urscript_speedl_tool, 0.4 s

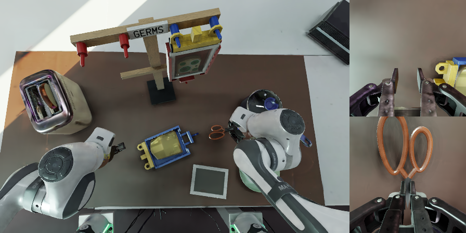R 279 715 43, -11 99 -1, -16 0 99, 8. L -247 670 -53, 0 100 0, 92 0 39, 36. Camera 763, 2 99 15, 100 -2 0

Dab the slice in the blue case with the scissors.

speedl(in_tool([-0.032, 0.003, 0.002, 0.00, -0.04, 0.04]), a=5) # right
rq_move(255) # right
speedl(in_tool([0.000, 0.000, 0.000, 0.00, 0.00, 0.00]), a=5) # left
rq_move(153) # left
